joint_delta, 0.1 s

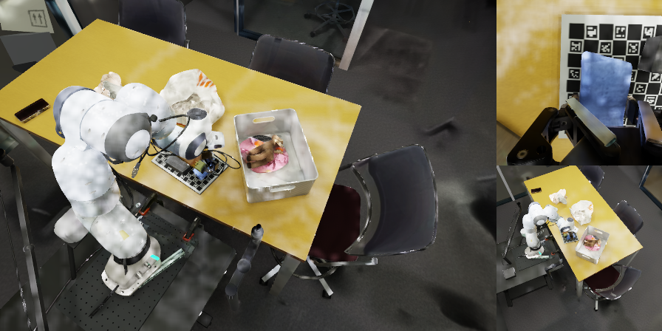R joints -9 8 9 -150 -5 158 9, 430 8 42, -1 2 -100, 9 100 2, 58. Camera -62 -489 1123, 47 26 -84, 52 -86 2

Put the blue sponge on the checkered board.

R513529482497457533547461
